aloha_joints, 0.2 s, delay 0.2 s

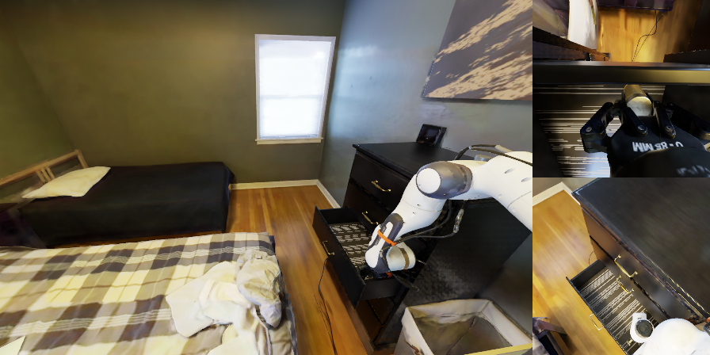R joints -4 69 0 -112 -5 183 -1, 478 -17 -554, 0 1 -100, -2 100 1, 45. Camera -54 572 333, 88 -10 -46, -11 -99 0
[-0.063, 1.211, 0.003, -1.955, -0.083, 3.196, -0.011, 0.50]

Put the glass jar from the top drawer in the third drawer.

[-0.055, 1.219, -0.009, -1.952, -0.087, 3.206, -0.006, 0.05]
